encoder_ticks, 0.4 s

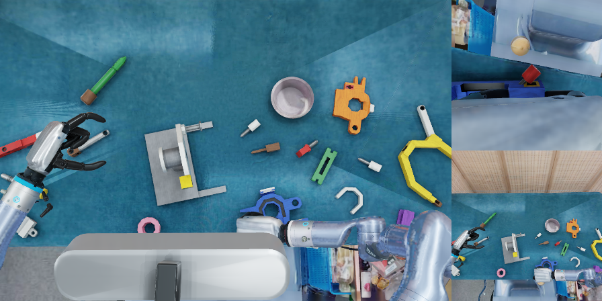R joints 53 -80 -8 -86 -134 46 -13, 213 -101 47, -11 -2 -99, -22 98 1, 43, tips -18 90 122, -34 121 144, -35 76 91, -47 74 74, -61 70 60. L joints -29 -63 -6 -91 93 68 -53, 395 223 270, 4 -98 -17, 96 0 27, 77, tips 14 80 136, 30 141 150, 31 83 91, 43 84 73, 56 79 58. Camera 235 -33 1152, 16 0 -99, 1 -100 0
2649,1143,1959,1065,521,2573,1899,43,-18,90,122,-34,121,144,-35,76,91,-47,74,74,-61,70,60,1721,1330,1985,1010,3104,2822,1448,77,14,80,136,30,141,150,31,83,91,43,84,73,56,79,58

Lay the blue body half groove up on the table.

2649,1130,1956,1082,522,2575,1906,0,-18,90,122,-34,121,144,-35,76,91,-47,74,74,-61,70,60,1721,1330,1985,1010,3104,2822,1448,83,14,81,136,30,140,150,31,83,91,43,84,73,56,79,58
